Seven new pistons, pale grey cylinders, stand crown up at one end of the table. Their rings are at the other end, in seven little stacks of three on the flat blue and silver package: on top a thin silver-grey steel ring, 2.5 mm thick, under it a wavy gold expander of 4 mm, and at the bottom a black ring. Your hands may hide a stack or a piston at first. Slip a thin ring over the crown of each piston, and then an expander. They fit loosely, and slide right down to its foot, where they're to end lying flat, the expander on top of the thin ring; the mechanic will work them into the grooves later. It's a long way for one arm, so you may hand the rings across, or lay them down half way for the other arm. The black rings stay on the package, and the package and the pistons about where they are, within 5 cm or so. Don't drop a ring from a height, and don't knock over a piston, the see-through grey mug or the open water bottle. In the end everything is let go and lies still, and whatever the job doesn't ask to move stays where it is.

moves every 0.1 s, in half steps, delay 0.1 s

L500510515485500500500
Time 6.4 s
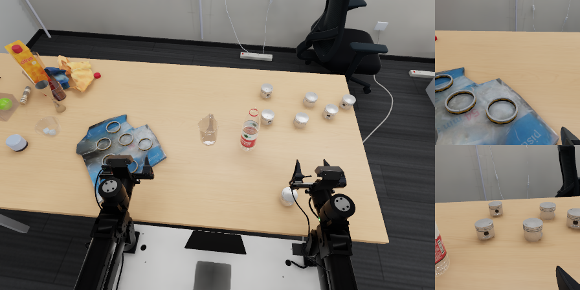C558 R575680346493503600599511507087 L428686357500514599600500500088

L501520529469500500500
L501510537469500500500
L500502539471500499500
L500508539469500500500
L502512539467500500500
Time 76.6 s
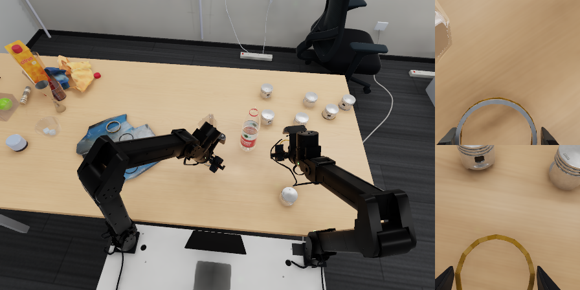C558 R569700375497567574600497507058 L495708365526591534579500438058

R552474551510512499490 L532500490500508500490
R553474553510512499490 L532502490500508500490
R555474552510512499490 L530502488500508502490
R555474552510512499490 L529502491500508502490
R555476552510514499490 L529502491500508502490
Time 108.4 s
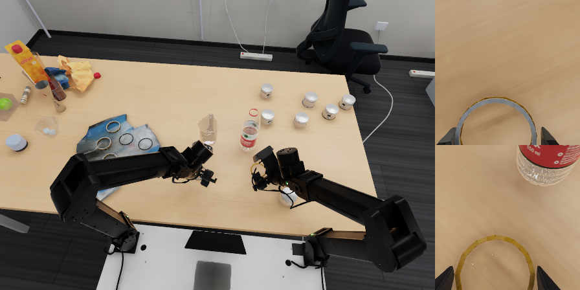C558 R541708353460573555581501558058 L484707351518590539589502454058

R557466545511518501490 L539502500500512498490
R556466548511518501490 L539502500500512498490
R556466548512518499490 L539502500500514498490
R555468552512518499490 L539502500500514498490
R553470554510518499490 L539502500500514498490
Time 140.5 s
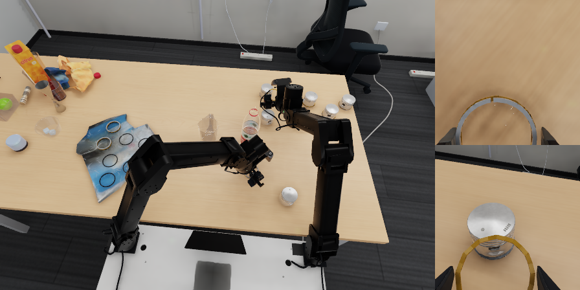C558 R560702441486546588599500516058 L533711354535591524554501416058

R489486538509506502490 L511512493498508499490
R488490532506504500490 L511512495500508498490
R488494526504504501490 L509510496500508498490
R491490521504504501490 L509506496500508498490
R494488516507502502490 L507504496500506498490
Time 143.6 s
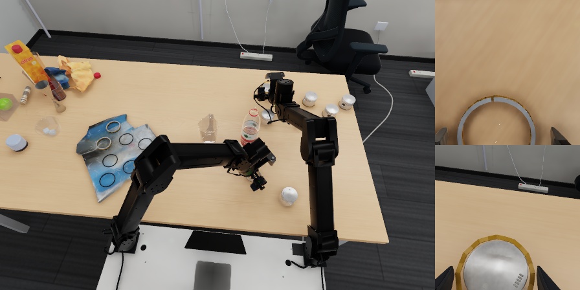C558 R557703454489540591599500512058 L534714352536591521549500413073

R499518504 L473454507500484500500
R498520500 L455470510500482500500
R500520498 L443486513500482502500
R500518498 L442492517500482502500
R500518500 L444492516502482500500
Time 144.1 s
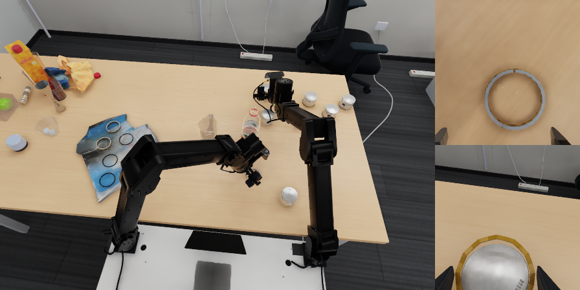C558 R557703455489540591599500512058 L526708354533591524559500419073

R498518500 L447492518501482498500
R498514500494500500490 L449492517502482500500
R499508502489500499490 L449492517502482500500
R499506504485500498490 L446494516502482500500
R499512502481500497490 L446494516504482499500
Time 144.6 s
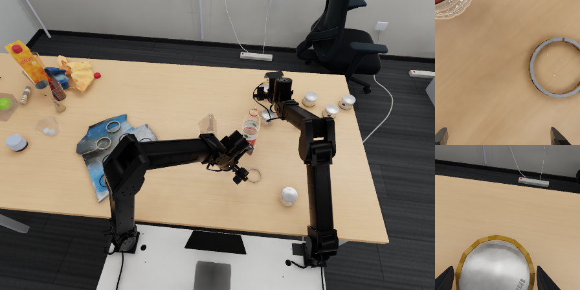C558 R557704456489545589599501512058 L513707356530591528568500427073

R498522499477500498490 L447494518504482499500
R499526496475498498490 L447492518502482500500
R499524494479498497490 L447494518502482500500
R500522494483500498490 L446494514502482500500
R501524496489500499490 L446496514502482500500
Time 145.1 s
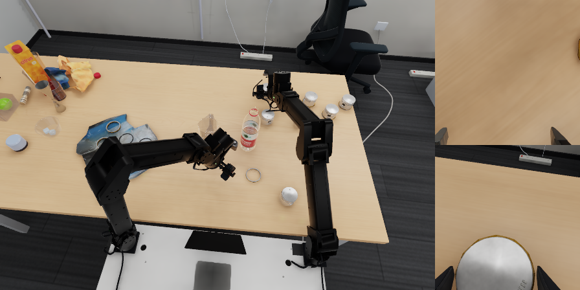C558 R557707456490558581599501512058 L500707359526591532577501436073

R501524496494500500490 L446494516502482500500
R501518498496500499516 L444494516502482500500
R502510500498500500516 L444496516502482500500
R501494498498500500511 L446496516502482500500
R501478498 L446496514502482500500
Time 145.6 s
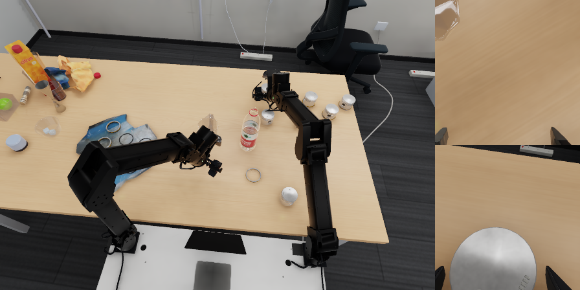C558 R557710455490560579599501512072 L489706361523591535583500445073

R506456490498498499500 L446496514502482501500
R508434483495494497500 L444496514500482502500
R520440464495492497500 L444498514500482502500
R529466445493492498500 L443498511500482500500
R533492436491492496500 L442498509500484500500
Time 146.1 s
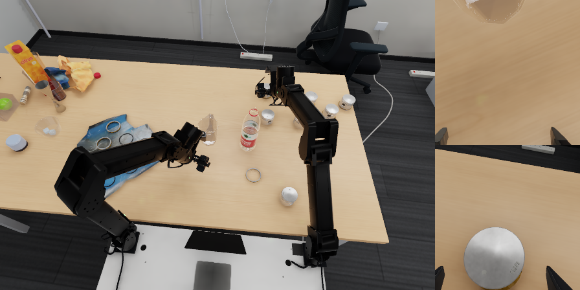C558 R559701448488564576599500515072 L475706365518590539591501458073

R533498436493490496500 L445498510500484500500
R532492438497490497500 L447500510499484502500
R530492441498490499500 L446500508499484502500
R524494440498490499500 L444500508498484500500
R523498436495490497500 L444500508500486500500
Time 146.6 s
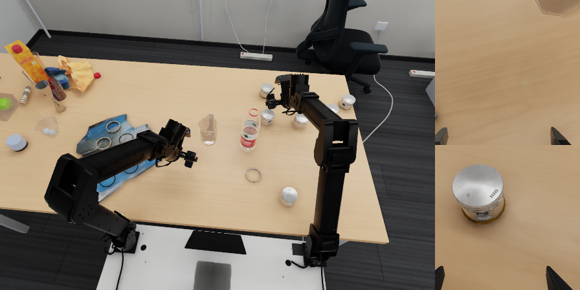C558 R568702432486570570598500520072 L463705368512590541596500471073

R518498433495490497500 L444500508500486500500
R516500432495490497500 L446498508500486500500
R510502433495490497500 L447498510500486500500
R505502433495490497500 L447498510499486502500
R500502430495490497500 L446500508499486502500
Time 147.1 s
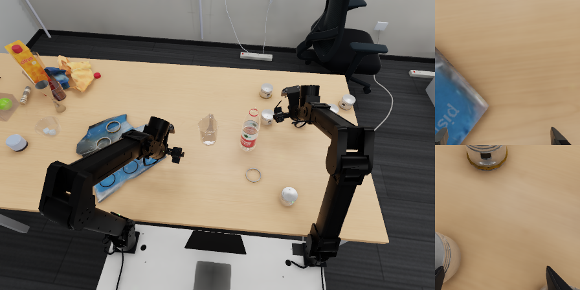C558 R571703416484574565597499525072 L451705370508590543598500481073

R499502430495490497500 L446500508498486500500
R493504432493490498500 L446500508500486500500
R490506430493490498500 L446500506498486500500
R485510427491490498500 L448498507500486500500
R479510427491488498500 L449498509500486500500
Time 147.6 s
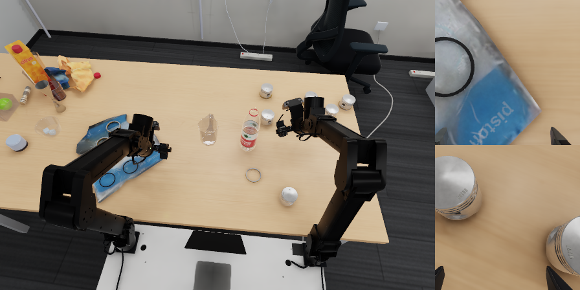C558 R571703398482578559595498532072 L437705372502590543600500495073

R473510426491488498500 L447496510500486500500
R471510427491490498500 L447496512500486500500
R469512429491490498500 L447498512500486500500
R470512431491492498500 L449500509498486500500
R464512433489492497500 L447498512500484500500
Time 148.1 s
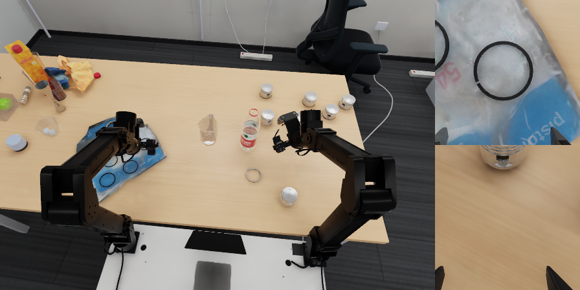C558 R564705381479582554592498539072 L425705375497590543600500507073

R461512436489492497500 L447498512500484500500
R457514437489492497500 L447498512500486500500
R457514437489494497500 L447498512500486500500
R452514442489494497500 L447498512500486500500
R451514445489494497500 L447498512500486500500
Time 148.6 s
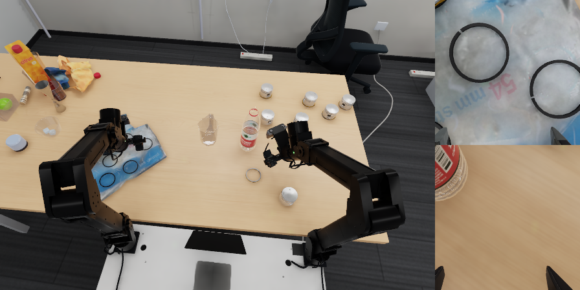C558 R554706369478585547589498545072 L413705377492591542598500518073

R449514447489494497500 L447498512500486500500
R449514447489496497500 L447498512500486500500
R449514447489496497500 L447498512500486500500
R454516450489496497500 L451498511500486500500
R473512466491498498500 L467498507500490500500
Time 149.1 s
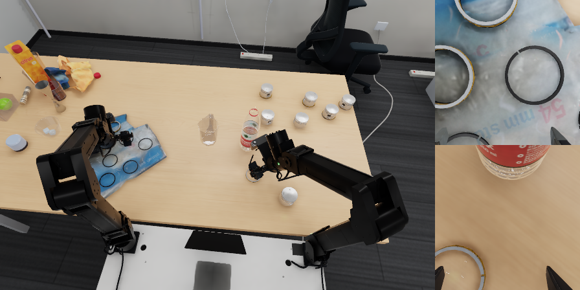C558 R539708356477589540586500551072 L400705380487591540595500531073

R481520474493498498500 L470498506500492500500
R483526475493498496500 L469498506500490500500
R481528476493496496500 L468498504500490500500
R487520483 L478498504500494500500
R496516491 L480498503500494500500
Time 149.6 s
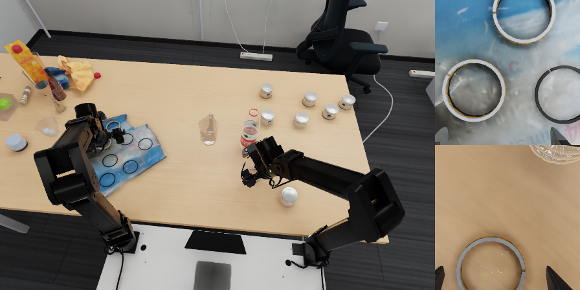C558 R535711352477590536585501553072 L394704381485590540593500536073

R501514496 L480500503500494500500
R501514498 L480500501500494500500
R501514496 L480498503500494500500
R501512496 L481498505500494500500
R501512498 L482498503500494500500
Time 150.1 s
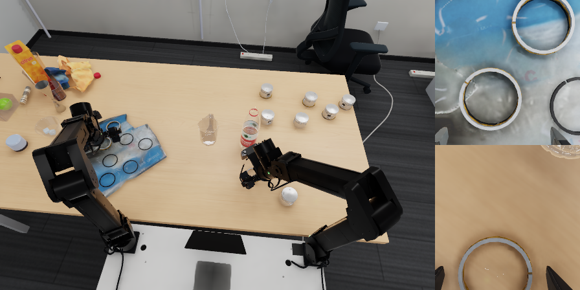C558 R534713351477590536585501553072 L389704382483590539592500539073

R501512498 L485500500
R503510495 L492498500
R503508495 L496500499
R503506495
R503506497
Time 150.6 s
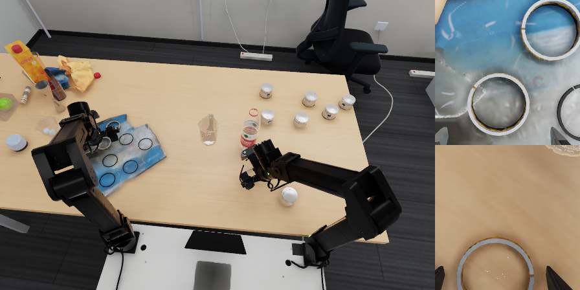C558 R534714351477591536585501553072 L388704382482590539591500541073

R503506497
R501504498
hold
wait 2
R501500498498500500473
R501500498498500500473
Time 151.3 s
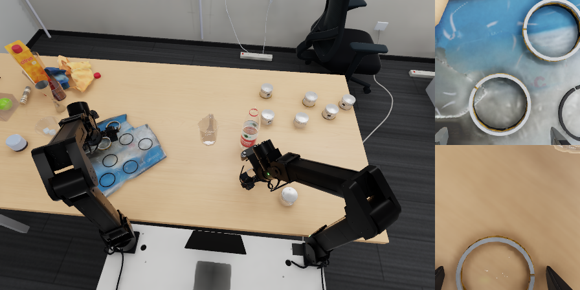C558 R535714351477591535585501553061 L388704382482590539591500541073

R502500500498500500485
R500500500500500500490
R500500500500500500490
R500500500500500500490
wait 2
R500488500
R500476500
R514462507504506501490
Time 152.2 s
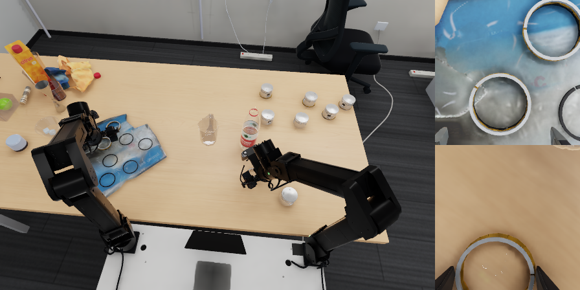C558 R535713351478591534585501553057 L388704382482590539591500541073

R530454513507512502490
R551464520507516502490
R562478525509518502490
R565486529509516502490
R564488531509514502490
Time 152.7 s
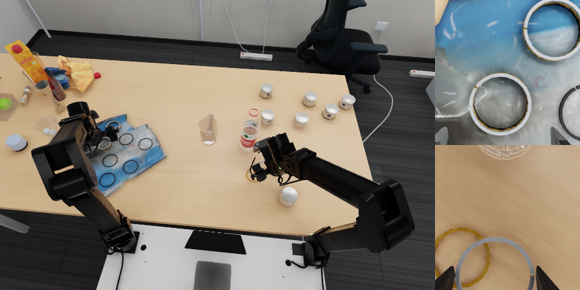C558 R547706355482589542591499541057 L388704382482590539591500541073

R558486539509512504490
R553486544511512503490
R546482552511512503490
R540480560511512503490
R535478565511514503490
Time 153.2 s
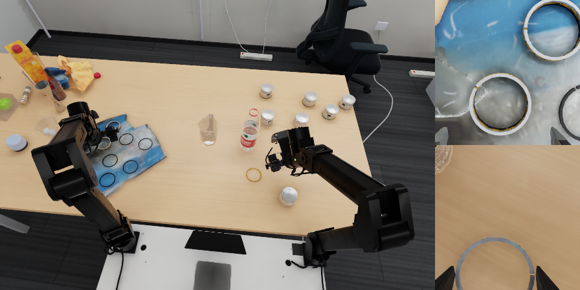C558 R561704365487586549596498529057 L388704382482590539591500541073

R533478566511514503490
R530478569511514503490
R529478571511514503490
R529480571511516503490
R533480570511516503490
